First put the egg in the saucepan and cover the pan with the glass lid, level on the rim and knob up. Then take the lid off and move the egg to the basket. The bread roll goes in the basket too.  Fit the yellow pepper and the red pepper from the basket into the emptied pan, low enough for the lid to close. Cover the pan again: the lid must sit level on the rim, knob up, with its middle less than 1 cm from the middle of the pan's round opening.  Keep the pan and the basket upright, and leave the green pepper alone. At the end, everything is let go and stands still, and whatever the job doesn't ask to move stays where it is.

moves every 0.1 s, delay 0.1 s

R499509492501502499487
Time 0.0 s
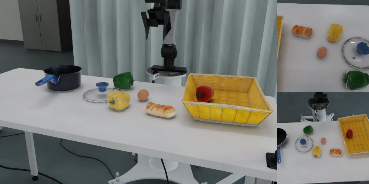C519 R520549572476566429405500532074

R498518483501504499487
R497529474503507498500
R495541468505509497500
R494543473506510497500
R493544475505511498500
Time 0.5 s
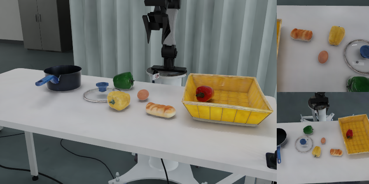C519 R519553565474566429406501535061

R493544475505512498500
R495544477505511498500
R494549477506512498500
R494547477505512498500
R494542480505511498500
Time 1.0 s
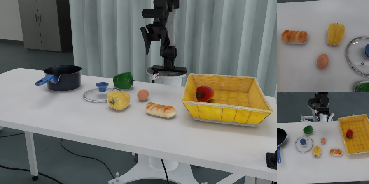C519 R518565554468568434410501544061

R495539482505510498500
R495532484503510499500
R496525483502509500500
R496521484501508500500
R497516487501506500500
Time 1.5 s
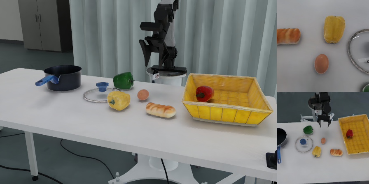C519 R517576548464571440415500552061

R497516490501505500500
R498517492502505500500
R498518492502505500500
R499519493503505500500
R499519493503504499500
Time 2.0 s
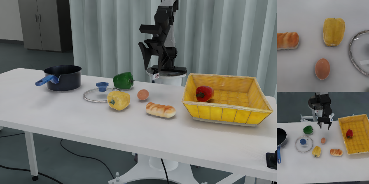C519 R516578545461571441417501555061

R498518493503504499500
R499516495503504500500
R499514498503503500500
R499513500503503500500
R500513500503502500500
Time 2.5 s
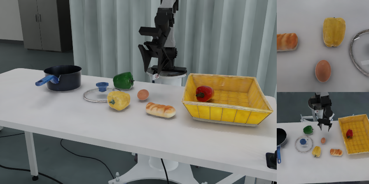C519 R515580543460571442418501557061

R500513500503502500500
R500513500503502500500
R500512500502502500500
R500508500
R500503500
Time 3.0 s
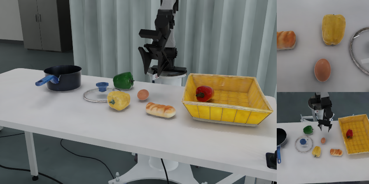C519 R515582543459572444419500558061

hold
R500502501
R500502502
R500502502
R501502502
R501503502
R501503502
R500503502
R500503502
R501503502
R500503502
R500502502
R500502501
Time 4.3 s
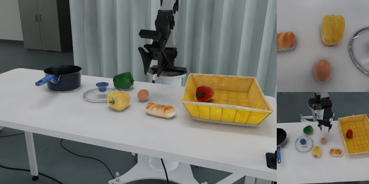C519 R515582543459572444419500559061

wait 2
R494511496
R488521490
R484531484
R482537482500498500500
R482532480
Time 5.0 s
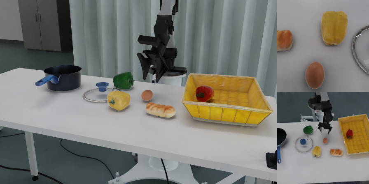C519 R513592540458573446420498560061

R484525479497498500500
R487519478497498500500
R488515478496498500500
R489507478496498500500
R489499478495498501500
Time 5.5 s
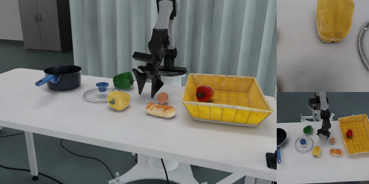C519 R509605537458575448420497560061

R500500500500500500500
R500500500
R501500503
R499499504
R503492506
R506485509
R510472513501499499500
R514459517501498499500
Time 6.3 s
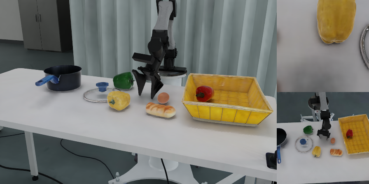C519 R509604537458575448420497560061

R520447513500497498500
R523441507499496497500
R528446498500495495500
R531450489500494494500
R532459487500494493500
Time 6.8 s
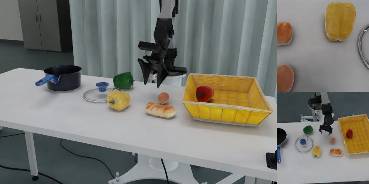C519 R516591538461576448418497557061

R530471490501494493500
R526484495503495493500
R521493498505496494500
R515497500504497495500
R514496500503497495500
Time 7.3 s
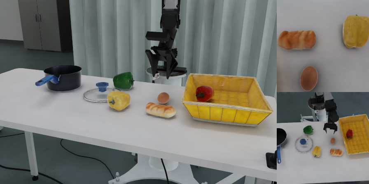C519 R525582533468577445414501551061

R513494500502498495500
R514492497501497495500
R515491496501497496500
R515491496501497496500
R515491496501497496500
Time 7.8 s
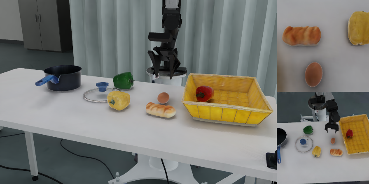C519 R528582533471579446413502550061

R512492497501498496500
R508493498501499496500
R506494499501499497500
R505494499500499497500
R505494499
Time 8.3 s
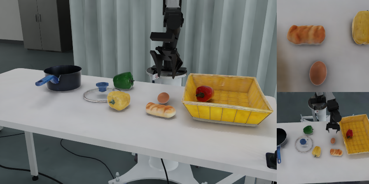C519 R530582532472579446413503549061

R505493499
R504494499
R503495499
R502498500
hold
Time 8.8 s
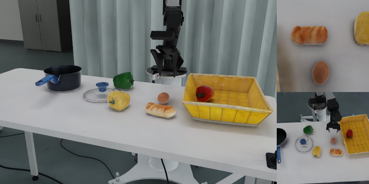C519 R531580532474580445413505548061

hold
hold
hold
R498509494501501500500
R496519490502503500500
R493530486502504499500
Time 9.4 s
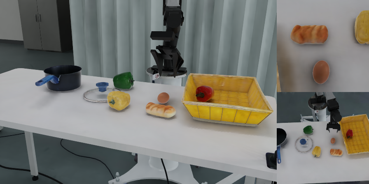C519 R531581531475580446413505548061

R491538486502505499500
R490535484500504500500
R490529480497503501500
R489522479495503501500
R488519479494503501500
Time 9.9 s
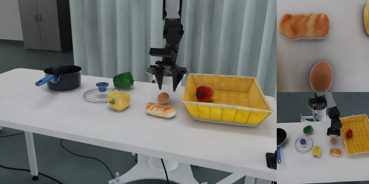C519 R531596528475584452414503551061

R488515481494503502500
R487513482495502502500
R487509484495502502500
R487507486495502502500
R488503489495502502500
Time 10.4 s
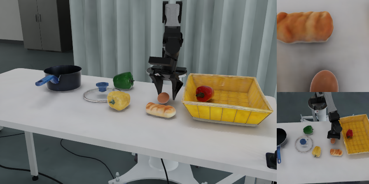C519 R530603525475584452414504551061

R489500491496502502500
R490500492496502502500
R490500493497502501500
R490500493497502501500
R490500494497502502500
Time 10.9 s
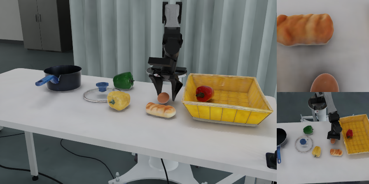C519 R530603524475583451414505551061

R491500495498502501495
R494500497498501501495
R497501499499501501490
R499501500500500501490
R499502502501500501490
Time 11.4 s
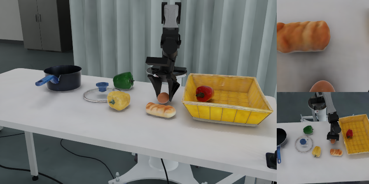C519 R528603522474582448415506553047

R500502503501500501490
R500502503501500501495
R500502503501500501490
R500502503501500500495
R501502502501500500495
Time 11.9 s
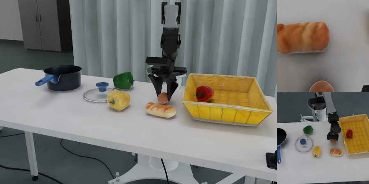C519 R527603522473581448415505553041

R502497503501499500495
R503491504501499500505
R502481507
R500472510
R496464512500500499500
R493457515499501499500
R493457510
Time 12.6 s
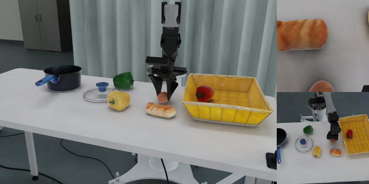C519 R527602524473583451415504553041

R494461505496501500500
R498469503497500499500
R501475503
R501476502
R501475501497499500500
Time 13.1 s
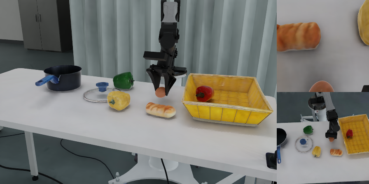C519 R525598526472583451416504555041

R500475499496499500500
R500478497496499500500
R500486497497499500500
R501498499
R501507502
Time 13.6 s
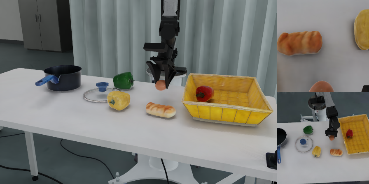C519 R525590525472580447416506554041

R501509502
R500508502
R500508502
R501508502
R501508502
R501508502
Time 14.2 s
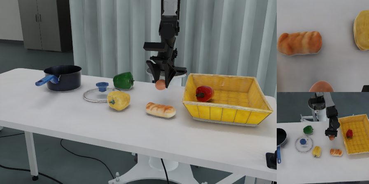C519 R525590525472580448416506554041

R501507502
R501507502
R501507502
R501507502
R500507502
R501506501
R500505500
R500504500
R500502500
hold
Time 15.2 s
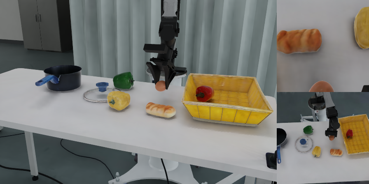C519 R525591526472581449416505554041

hold
hold
R486496504499503499500
R473493509499506499500
R473493509499506499500
R468486511497507500500
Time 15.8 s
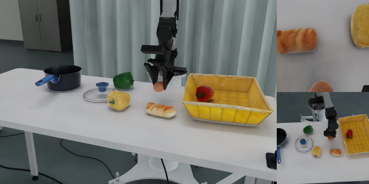C519 R521593527472582450418506556041

R467480513496507500500
R465475515495507500500
R473470508493505500500
R471462507492506501500
R471459508491506501500
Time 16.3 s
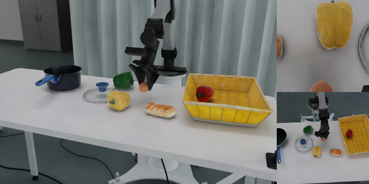C519 R508595534468584456424506565041

R466459511492507501500
R472462510493505502500
R470462513493506502500
R470461513493506502500
R467458515493507502500
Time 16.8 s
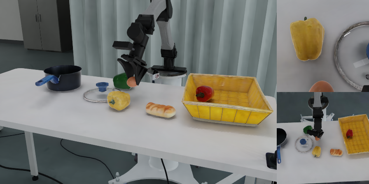C519 R495590538465583456430508571041

R473460512493506502500
R471458512493506502500
R470454510492506503500
R465450510491506503500
R470451507491505504500
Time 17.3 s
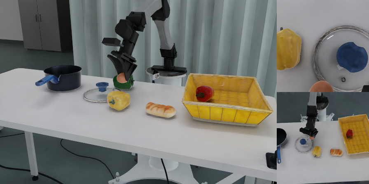C519 R482587545462583459439510578041

R468452509491506505500
R469454511492506504500
R465453513491507504500
R471455509492505504500
R469459511492506505500
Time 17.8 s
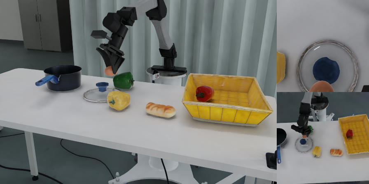C519 R470581550457581460446513583041

R469462511493505504500
R464464514493506504500
R470467510494505504500
R468474512495506503500
R468482512496506502500
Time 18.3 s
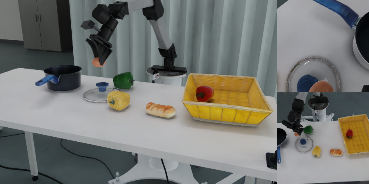C519 R457573557451577459453516587041

R464486514496506501500
R471488512497505501500
R469489514497505502500
R468489513497505502500
R462488513496505502500
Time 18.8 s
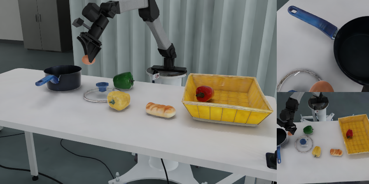C519 R445573563448576462461518590041

R469488510497504502500
R469491513497505502500
R469493513497505502500
R464495513497505502500
R471494511497504502500
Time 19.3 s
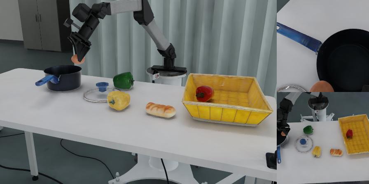C519 R432574568444574464467520592041

R471499512498504502500
R471502511498503502500
R467503507497503503500
R468513507497503502500
R470519506498503501500
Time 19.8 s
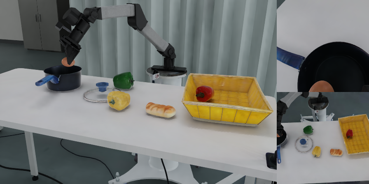C519 R419579573442574466473522594041

R472521503498502501500
R476521496497500502500
R483518493497499503500
R486513491497499504500
R486501491497499505500
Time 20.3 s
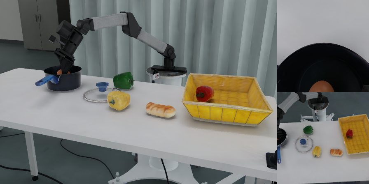C519 R413594576444577468476522595041

R489503490497499504500
R492505489498499504500
R493502489497499504500
R493499488497499505500
R494501489498499504500
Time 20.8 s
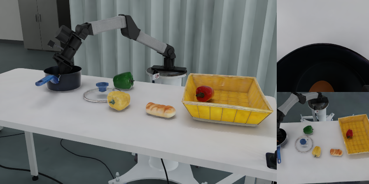C519 R411598574444577468476522594041

R496502490498499503500
R496503491498499503500
R496504490498499503500
R497505490499499502500
R497504490
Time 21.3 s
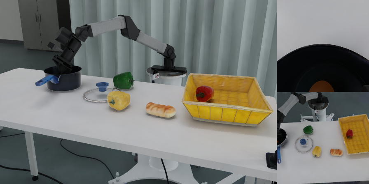C519 R410601574444576467475522594041

R497501490498499502500
R497496490498499503500
R497496490498499503500
R497496490498499503500
R497496490498499503500
R498496491498499503500
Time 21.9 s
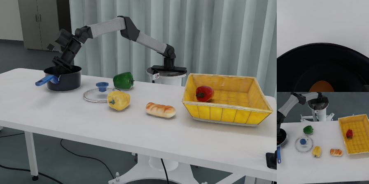C519 R410602573444576467475522594041

R499496493
R499496496
R498497500
R499498502
R499499503
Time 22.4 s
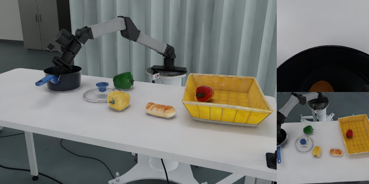C519 R410602571443574465473523594041

R499499502
R500499502
hold
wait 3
R501500501501500499516
R501499501501500499516
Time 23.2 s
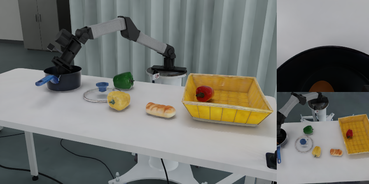C519 R410602571443574465473523594043

R501499501500500500511
hold
hold
R500498500
R500498500
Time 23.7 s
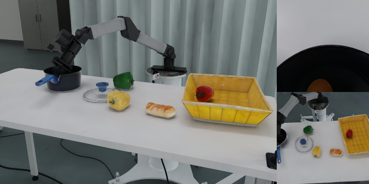C519 R410602571443574465473523594057

R500491502
R499484504500500502500
R499475506500501503500
R499466508501501504500
R499455510501501506500
R499445511501502507500
R498435510500502510500
R499432511501502510500
R502431510501501510500
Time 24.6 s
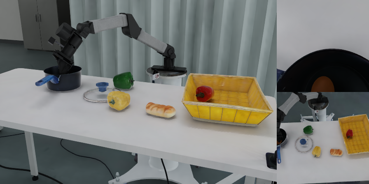C519 R411593572441573465473523593057

R507433509502500510500
R513441507502499509517
R517448506502498509517
R522460503503496507508
R522471498503495507500
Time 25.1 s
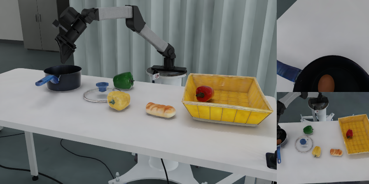C519 R416574574437569464469521593075

R521478494502494508500
R521481494502494508500
R521479494501494510500
R520475492500494511500
R522474491499493512500
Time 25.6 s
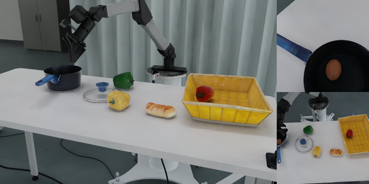C519 R427575572441570461462517591074

R522473489499493513500
R525478489499492513500
R526481488499491513500
R527485488499491512500
R528486487499491512500
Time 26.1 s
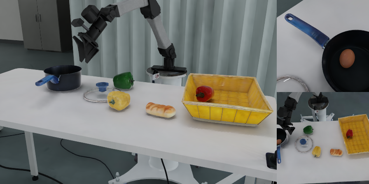C519 R440575568442568455450514585074

R529488487499490513500
R531490486499489513500
R532492486499489513500
R531492485498489513500
R520489489497492512500
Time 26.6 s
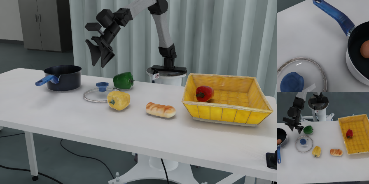C519 R457579564446566447436509576074

R516488490497493512500
R513487491497494512500
R514488492497494511500
R513488492497495510500
R507487494497497509500
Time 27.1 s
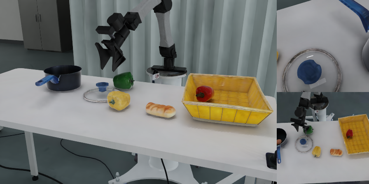C519 R467581560449563441427506568074

R504486496497498508500
R502486497497498508500
R503487497498498508500
R504487497498498507500
R505488497498498507500
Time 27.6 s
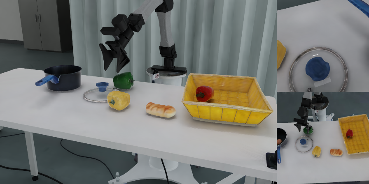C519 R471582559451561438424504564074

R504488498498498507500
R503488498498499507500
R500487498498500506500
R498486499497501506500
R496486500497501506500
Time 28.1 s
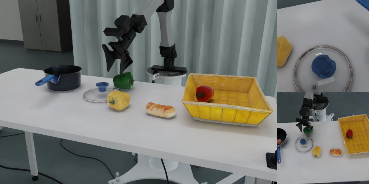C519 R474583557452560436421503562074

R495486501498501506500
R495486500498501506500
R495486500498501505500
R496488500498501505500
R498492500499501503500
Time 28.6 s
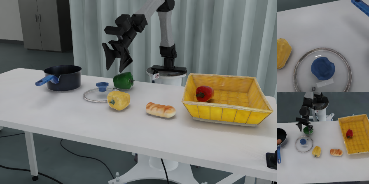C519 R473581557450558435421501562074

R499497500
R500502501
R500503501
R500503501
R501503501
R501503501
R501503501
R501503501
R501503501
R501503500
R501503501
R500502501
R501502500
R500502500
R501502501
R501502500
R501502500
R494510496
R488517490
R483525484
